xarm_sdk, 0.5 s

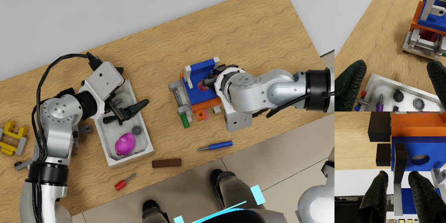R 309 -125 165, 51 -4 -86, 9 100 0, 24. L 357 45 155, 22 -79 -58, -97 -26 -1, 73. Camera 85 78 951, 24 -10 -97, -38 -92 0
right.set_servo_cartesian([308.8, -125.3, 165.4, -180.0, 30.8, 175.1])
right.set_gripper_position(277)
left.set_servo_cartesian([357.1, 45.0, 154.7, -179.3, -54.7, -75.4])
left.set_gripper_position(840)

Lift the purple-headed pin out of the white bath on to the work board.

right.set_servo_cartesian([300.5, -123.3, 180.7, -179.7, 30.4, 175.3])
right.set_gripper_position(280)
left.set_servo_cartesian([357.1, 44.9, 154.7, -179.3, -54.7, -75.4])
left.set_gripper_position(850)
